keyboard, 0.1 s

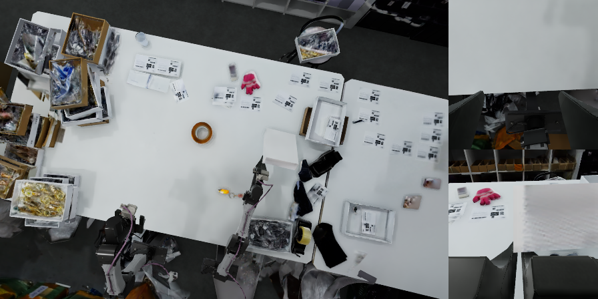R 215 1314 26, 25 -14 96, 97 0 -25, 4. L -453 1196 -281, 13 88 46, 97 -1 -25, 87. Camera 1503, 0 100 5, 100 0 0

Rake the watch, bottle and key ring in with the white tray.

R> a1 s5 k1 x4
